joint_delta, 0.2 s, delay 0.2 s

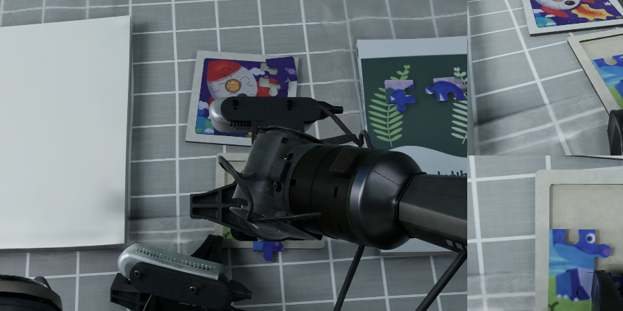R joints 58 113 -65 -17 41 69, 244 -3 23, 27 0 -96, -1 -100 -1, 17. L joints -84 116 -25 -70 -66 4, 210 50 14, 88 -23 -42, -26 -97 -1, 0. Camera -25 19 711, 43 2 -90, 1 -100 -2

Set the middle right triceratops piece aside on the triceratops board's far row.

R486459521517465355518
